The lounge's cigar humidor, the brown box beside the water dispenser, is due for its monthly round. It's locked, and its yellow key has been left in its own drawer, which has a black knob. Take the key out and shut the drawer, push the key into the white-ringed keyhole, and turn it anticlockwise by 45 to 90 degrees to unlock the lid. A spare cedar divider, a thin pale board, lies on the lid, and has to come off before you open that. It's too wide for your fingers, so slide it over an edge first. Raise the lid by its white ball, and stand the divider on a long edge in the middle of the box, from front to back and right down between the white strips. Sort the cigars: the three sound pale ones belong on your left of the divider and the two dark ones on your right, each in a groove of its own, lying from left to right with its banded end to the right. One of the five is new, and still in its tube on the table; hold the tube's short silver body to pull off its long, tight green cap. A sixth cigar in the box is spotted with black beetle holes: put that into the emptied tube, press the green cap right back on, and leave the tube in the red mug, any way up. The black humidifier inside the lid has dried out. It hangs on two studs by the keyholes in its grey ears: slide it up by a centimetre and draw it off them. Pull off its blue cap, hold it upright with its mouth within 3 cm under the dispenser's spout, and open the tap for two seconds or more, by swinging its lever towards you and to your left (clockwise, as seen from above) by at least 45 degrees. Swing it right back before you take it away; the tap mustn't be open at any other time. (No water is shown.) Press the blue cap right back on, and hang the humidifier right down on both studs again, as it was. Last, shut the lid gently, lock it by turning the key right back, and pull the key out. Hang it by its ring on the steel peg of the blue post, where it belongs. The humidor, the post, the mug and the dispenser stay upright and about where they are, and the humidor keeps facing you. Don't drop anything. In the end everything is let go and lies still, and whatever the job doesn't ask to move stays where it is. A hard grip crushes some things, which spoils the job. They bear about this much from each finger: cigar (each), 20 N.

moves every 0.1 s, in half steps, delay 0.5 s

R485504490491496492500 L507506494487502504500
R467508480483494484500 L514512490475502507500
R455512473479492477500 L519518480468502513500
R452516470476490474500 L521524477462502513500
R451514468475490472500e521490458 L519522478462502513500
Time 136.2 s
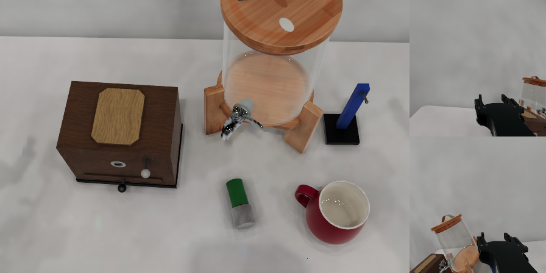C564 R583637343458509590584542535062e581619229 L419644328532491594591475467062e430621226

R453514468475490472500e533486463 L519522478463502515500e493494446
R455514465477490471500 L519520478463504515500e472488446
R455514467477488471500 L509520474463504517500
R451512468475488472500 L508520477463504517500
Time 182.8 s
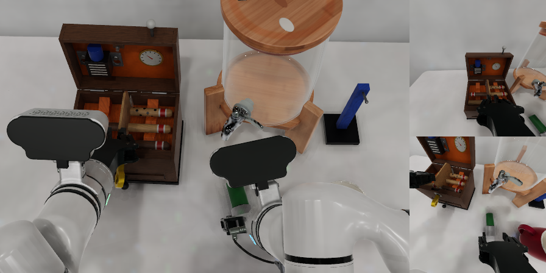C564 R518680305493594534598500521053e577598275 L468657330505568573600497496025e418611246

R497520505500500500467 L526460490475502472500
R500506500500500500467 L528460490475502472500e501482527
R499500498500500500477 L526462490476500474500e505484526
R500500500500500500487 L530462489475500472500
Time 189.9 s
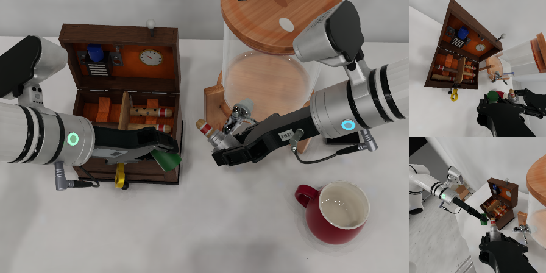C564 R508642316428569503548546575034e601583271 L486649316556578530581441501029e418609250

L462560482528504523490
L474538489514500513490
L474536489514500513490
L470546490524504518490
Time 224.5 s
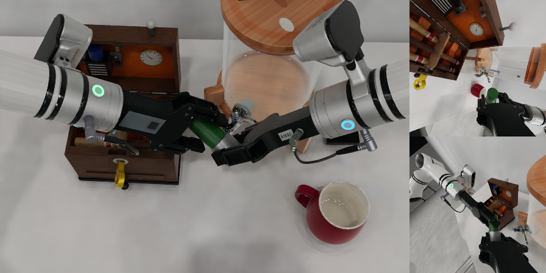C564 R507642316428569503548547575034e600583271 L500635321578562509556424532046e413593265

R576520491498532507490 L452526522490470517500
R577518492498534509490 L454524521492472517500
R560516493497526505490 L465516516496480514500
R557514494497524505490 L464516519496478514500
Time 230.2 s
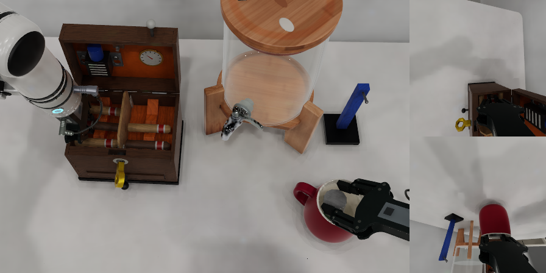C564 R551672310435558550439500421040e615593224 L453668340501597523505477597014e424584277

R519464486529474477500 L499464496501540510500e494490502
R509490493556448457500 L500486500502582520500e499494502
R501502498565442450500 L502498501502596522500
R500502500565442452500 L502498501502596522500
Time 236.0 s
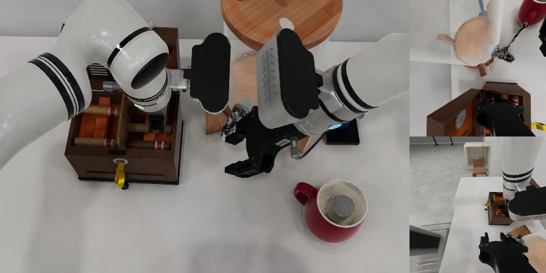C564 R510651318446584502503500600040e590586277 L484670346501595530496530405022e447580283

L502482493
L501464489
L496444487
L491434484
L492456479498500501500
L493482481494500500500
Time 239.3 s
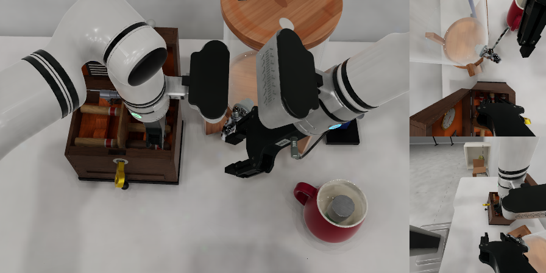C564 R510651318446584502503500600040e590586277 L483670339501598522496522403013e446579283

L499434488
L496420487
L469440494
L442466500
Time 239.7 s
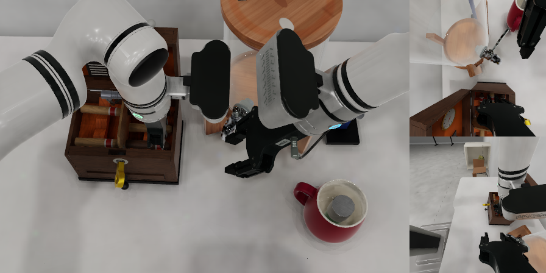C564 R510651318446584502503500600040e590586277 L484669338501598522495522403013e445578284

L450488500
L459500503
L461506503
L456506504
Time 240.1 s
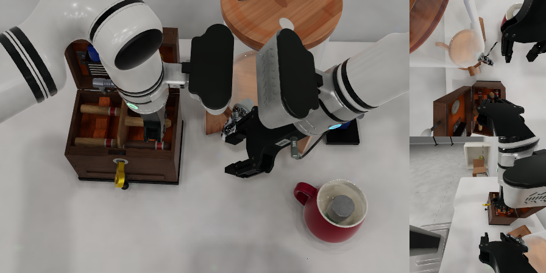C564 R510651318446584502503500600040e590586277 L483656335502597522494522403013e439573284

L466504504e474514491
L482502501e485512492
L481506499
L483504499
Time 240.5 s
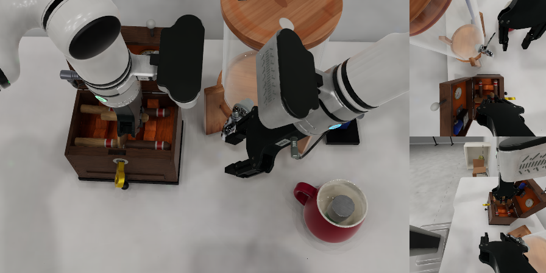C564 R510651318446584502503500600040e590586277 L472656336501598522494522403013e431573283

L482502501
L484502501
L486502502
L485502500
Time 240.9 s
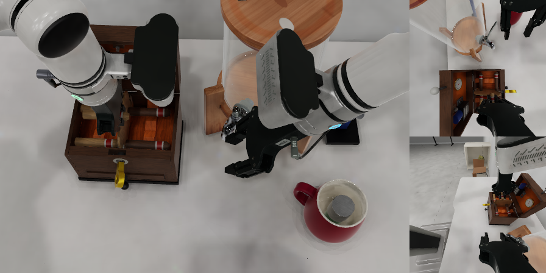C564 R510651318446584502503500600040e590586277 L467656336501598522494522403013e428574282

L488502501
L492502500
hold
hold
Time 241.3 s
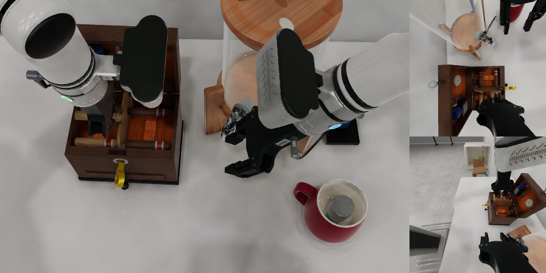C564 R510651318446584502503500600040e590586277 L464657336501598522494522403013e426574281

hold
hold
L499520504
L499538511
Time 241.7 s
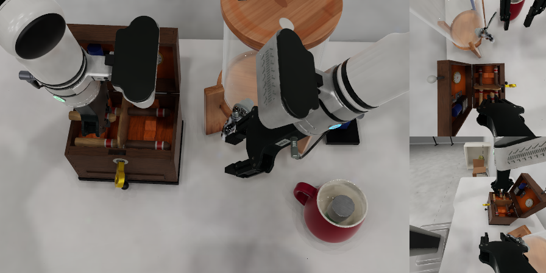C564 R510651318446584502503500600040e590586277 L463657336501598522495522403013e425574281

L498550509
L500550508
L499540504
L501528502
L501522502
L501522502
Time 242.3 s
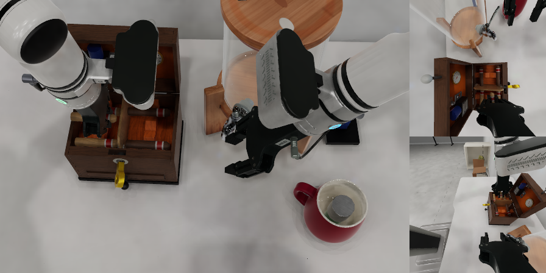C564 R510651318446584502503500600040e590586277 L463662339501597522495522403013e426577280

L500514500500500500514
L500506500500500500506
hold
hold
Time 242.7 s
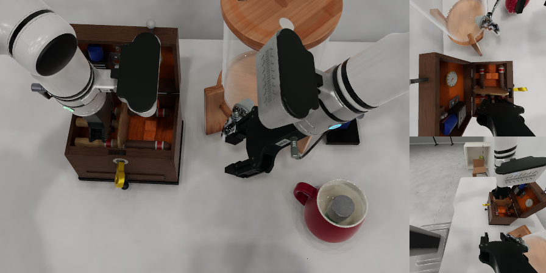C564 R510651318446584502503500600040e590586277 L463669340501597522495522403013e428580280

hold
hold
hold
L501482496
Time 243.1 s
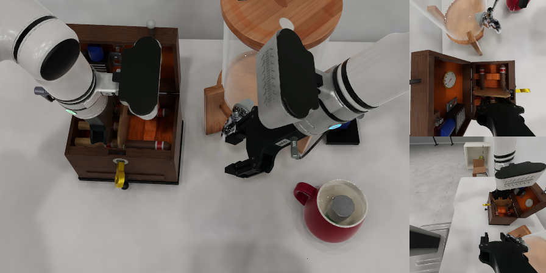C564 R510651318446584502503500600040e590586277 L463670340501597522495522403020e429581280

L500464492
L497442488
L497430488
L497438497504488493526
L495452504507476488526
L489474505508468483518
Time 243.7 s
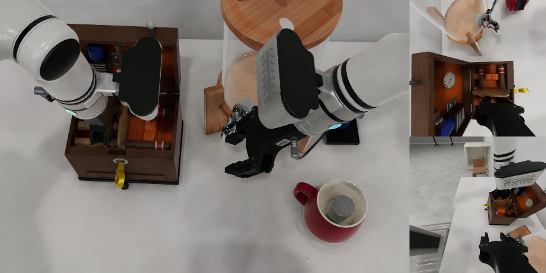C564 R510651318446584502503500600040e590586277 L463666338501598522495522403020e427578280

L490488509510468483500
L491494511510468483500
L493494512509468481500e477528478
L493494512509466481500e479530477
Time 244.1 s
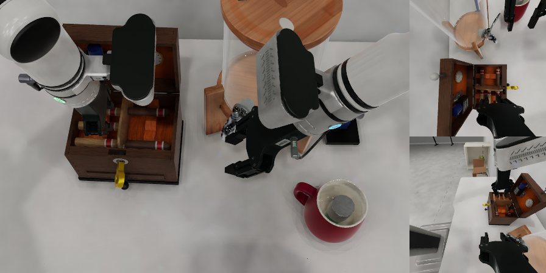C564 R510651318446584502503500600040e590586277 L463655338505597525508525403043e421576279

L492498509507466481500
L496496509508468483500
L495494512510468483500
L497494511509468481500
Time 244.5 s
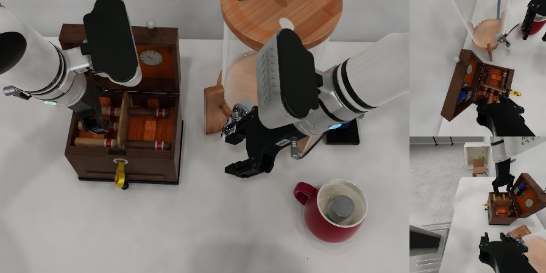C564 R510651318446584502503500600040e590586277 L462653340511593534534529410045e415578275

L495496510509468481500
L497496511510468483500
L497496511510468483500
L497494511509468481500
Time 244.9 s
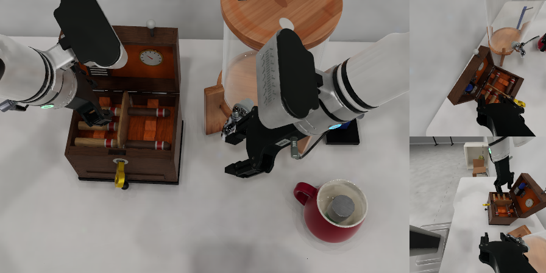C564 R510651318446584502503500600040e590586277 L461652342513590542555528421045e412583271

L495496510509468481500e507542475
L496496509509468481500e512544476
L498498507507466481500
L496496509510466483500
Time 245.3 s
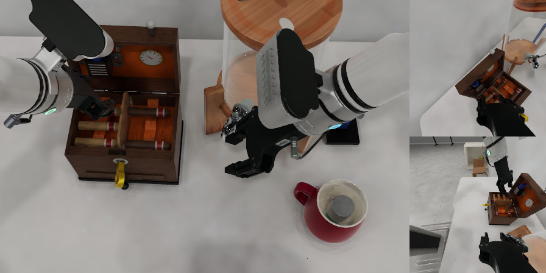C564 R510651318446584502503500600040e590586277 L460650345514584552578524441045e411589266

L496494509510468483500
L496496509509468481500
L495496510509468481500
L498498507508472483500
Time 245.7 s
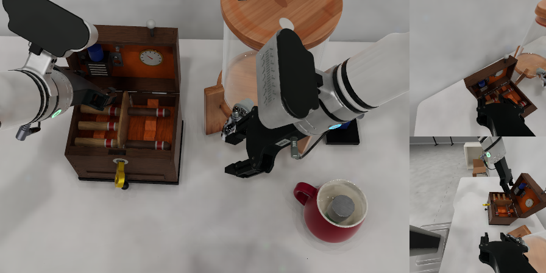C564 R510651318446584502503500600040e590586277 L459649348511579561592515464045e413596262

L498496507506474486500
L499498504504486493500
hold
hold
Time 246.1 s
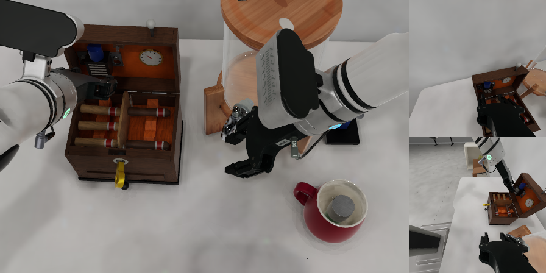C564 R510651318446584502503500600040e590586277 L459648350506573568599504486045e417602259

hold
hold
L502516514
L503528526
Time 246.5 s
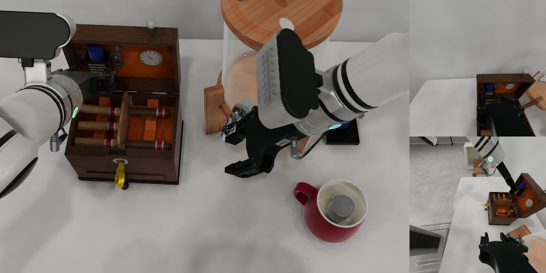C564 R510651318446584502503500600040e590586277 L458648351504571570600500495045e420605258

L506522521
L508516521
L504516522
L502514516
L504510513
L503510512
